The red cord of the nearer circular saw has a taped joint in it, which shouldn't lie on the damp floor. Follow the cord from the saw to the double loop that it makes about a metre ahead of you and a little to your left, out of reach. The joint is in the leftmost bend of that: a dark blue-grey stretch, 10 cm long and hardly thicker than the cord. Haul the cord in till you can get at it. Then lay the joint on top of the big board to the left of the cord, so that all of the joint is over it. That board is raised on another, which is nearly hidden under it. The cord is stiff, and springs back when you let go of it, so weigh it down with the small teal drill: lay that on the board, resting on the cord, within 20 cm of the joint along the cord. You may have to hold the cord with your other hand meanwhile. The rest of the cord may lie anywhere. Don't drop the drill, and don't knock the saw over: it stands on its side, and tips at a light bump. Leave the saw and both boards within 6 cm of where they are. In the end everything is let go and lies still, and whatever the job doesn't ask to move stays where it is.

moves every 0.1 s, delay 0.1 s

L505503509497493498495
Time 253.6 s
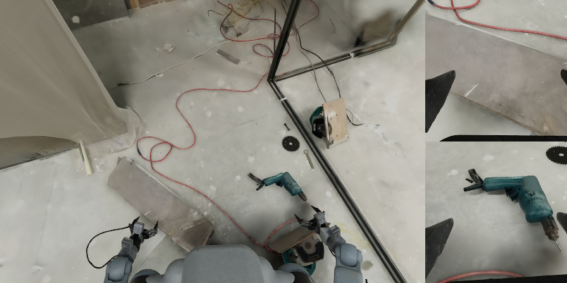C564 R613821310467558574591499541102e603746176 L414825298518561577598499479102e408736160

L511506519493487496495
L522504531492482493488
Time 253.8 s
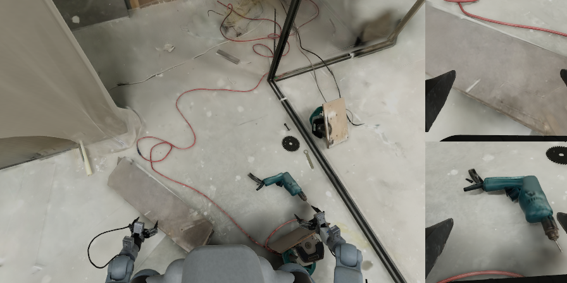C564 R613821310467558574591499541102e603746176 L414827299513565575599497486100e410739161

L523503536491479493490
L526503539491478492486
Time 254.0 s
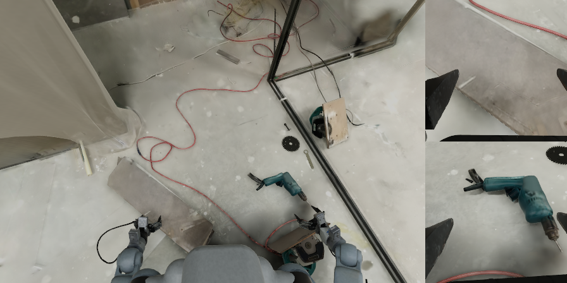C564 R613821310467558574591499541102e603746176 L418830304504571571600493501093e417748165

L525503541492479493490e533554547
L525503541492478493486e500541557
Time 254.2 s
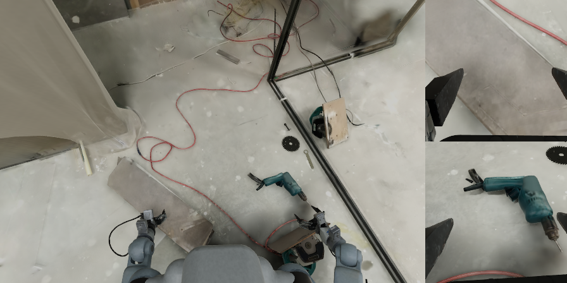C564 R613821310467558574591499541102e603746176 L422832310496576565598489519086e425759172

L524506538490479493490
L525509537488479493486e511538572
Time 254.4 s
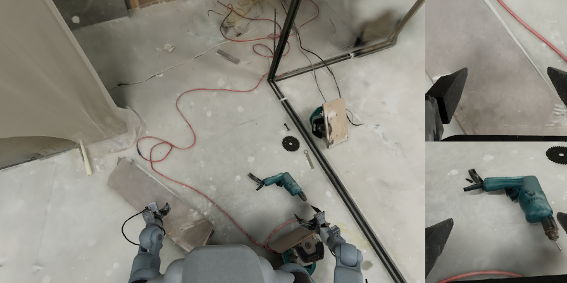C564 R613821310467558574591499541102e603746176 L426833317489581558592486536078e427768183

L526507540490479493490e535536575
L523508539490479493486
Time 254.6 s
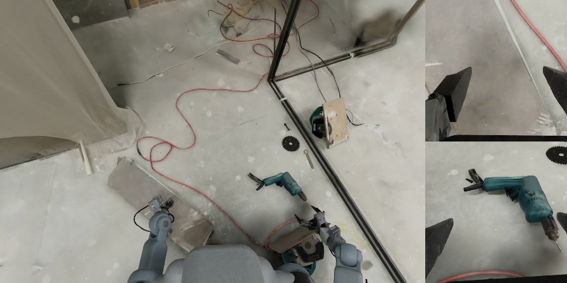C564 R613821310467558574591499541102e603746176 L431835323485586548584486552070e431775197

L524510537489478492490
L522512538489477493485e535509578
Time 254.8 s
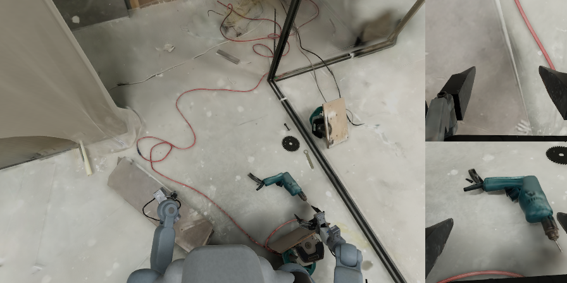C564 R613821310467558574591499541102e603746176 L436837330482590538575487565063e442780211

L521515539489477493489e513501578
L518525541488479494482
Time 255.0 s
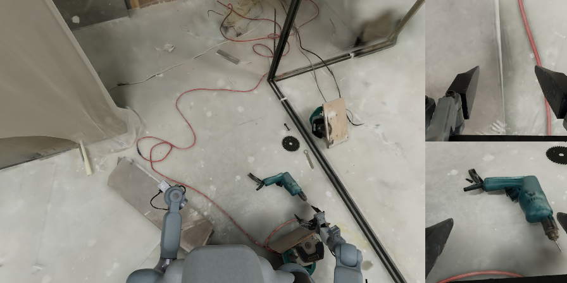C564 R613821310467558574591499541102e603746176 L440839337481594528561490578055e450782227

L520533544489479493487
L514542539490484495488e493482570
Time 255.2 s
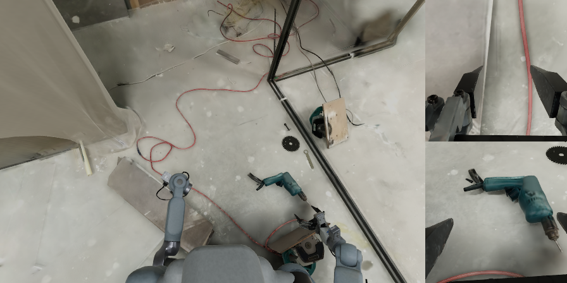C564 R613821310467558574591499541102e603746176 L444845345482597517548493588045e451780242

L507546534492489497494e490479560
L499540521495494499495
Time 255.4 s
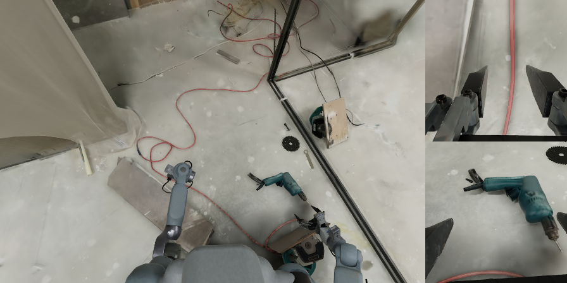C564 R613821310467558574591499541102e603746176 L448853354484598510538496593038e451777255

L497530511497498500500
L498516504
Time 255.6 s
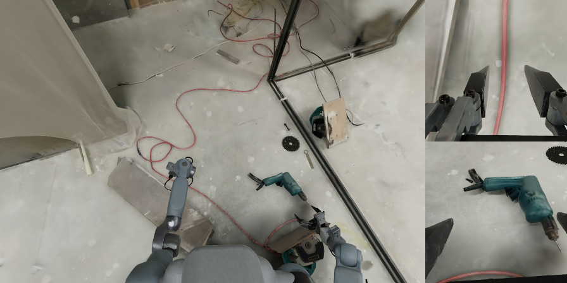C564 R613821310467558574591499541102e603746176 L448860358484599507535498594036e450774263

L499505501e492497505
Le492499502
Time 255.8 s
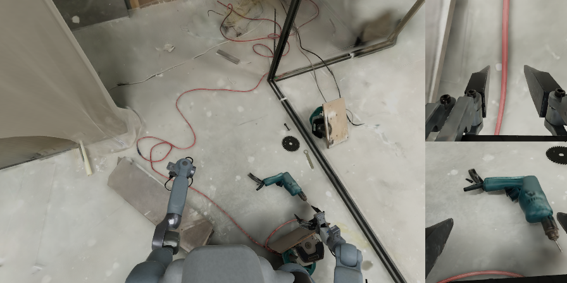C564 R613821310467558574591499541102e603746176 L448863358485599506534500594035e450773265

L497499500
hold
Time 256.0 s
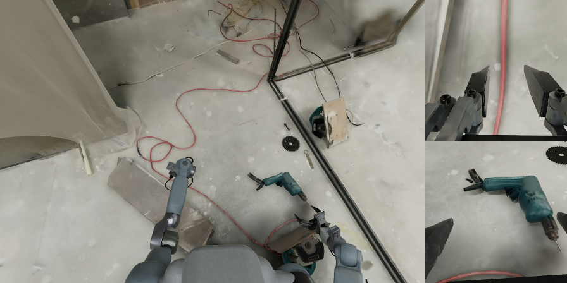C564 R613821310467558574591499541102e603746176 L448863358484599506535500594035e448772265

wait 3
L498510500
L497520501
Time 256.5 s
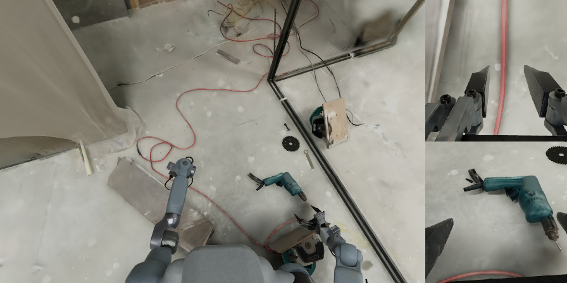C564 R613821310467558574591499541102e603746176 L448863358484599507535499594035e448772265

L495523499
L495521499e487494509
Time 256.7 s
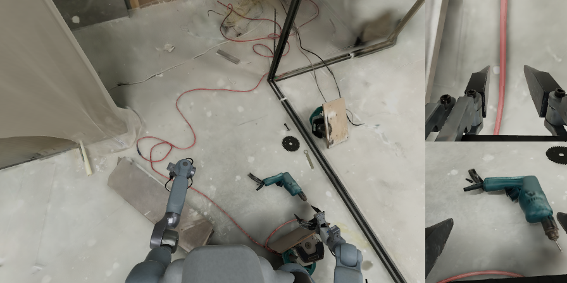C564 R613821310467558574591499541102e603746176 L448867359485599507535499594035e448772266

L496518500500500501495e485494510
L492516500499501502495
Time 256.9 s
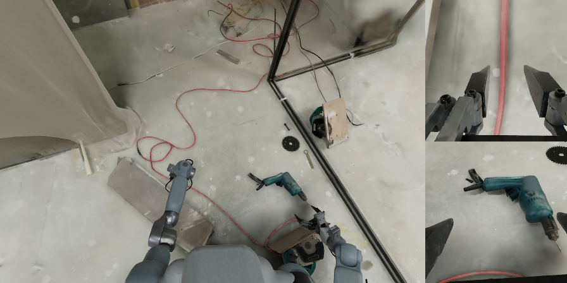C564 R613821310467558574591499541102e603746176 L447871359485599507534499594035e446771268

L497515500499501500495
L498515501
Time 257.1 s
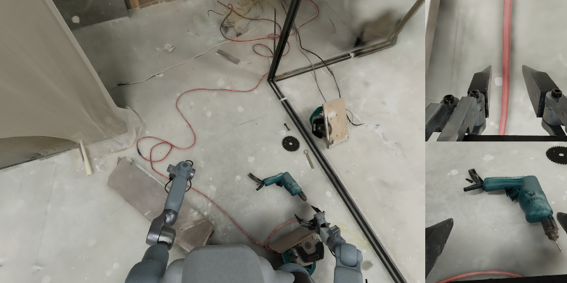C564 R613821310467558574591499541102e603746176 L446874359484598506535500594031e445770270

L500509500500500500470
L501503499500500500470e496498503
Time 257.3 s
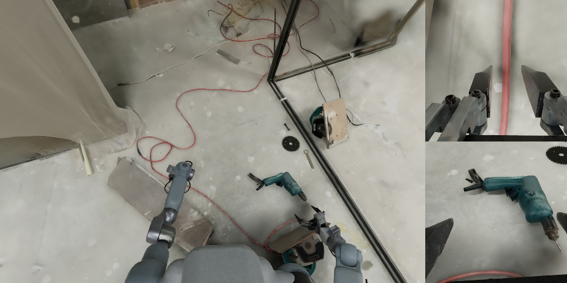C564 R613821310467558574591499541102e603746176 L445877359484599506535500594025e445769271

L501500500500500500480e495498502
L499500501500500501493
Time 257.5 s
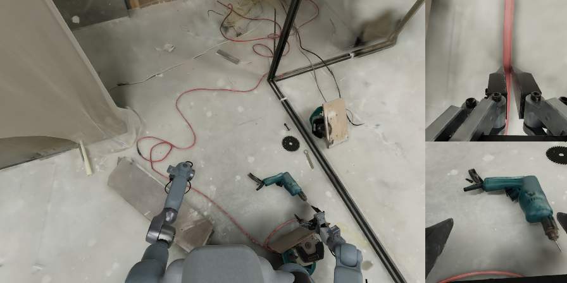C564 R613821310467558574591499541102e603746176 L446878359485599506534499594008e444769271

L499500501500500501493
L499500501500500500493
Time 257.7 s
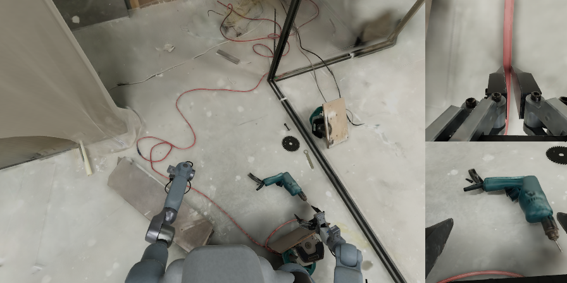C564 R613821310467558574591499541102e603746176 L446878359484599506534500594008e444769271

hold
hold
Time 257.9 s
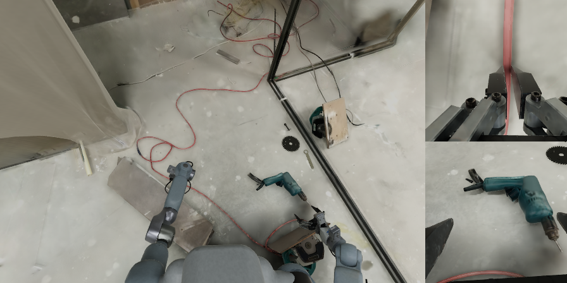C564 R613821310467558574591499541102e603746176 L446878359484599506534500594008e444769271

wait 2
L506492496500501500493
L513485493501502500493
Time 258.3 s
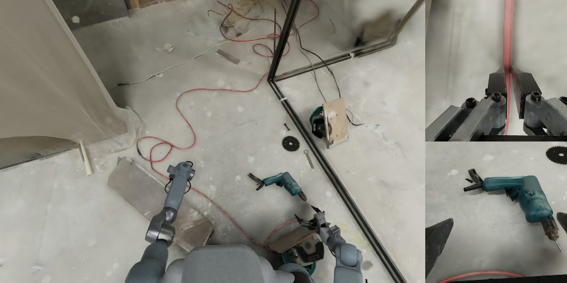C564 R613821310467558574591499541102e603746176 L446877358484599506534500594008e444769271

L523477489501503499493
L528474486501504498493e488510478
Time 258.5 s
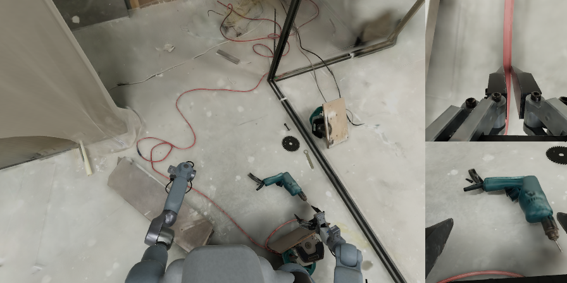C564 R613821310467558574591499541102e603746176 L448874356484598506536500593008e443771268

L532474486502506498493e485509479
L532477485503508499493
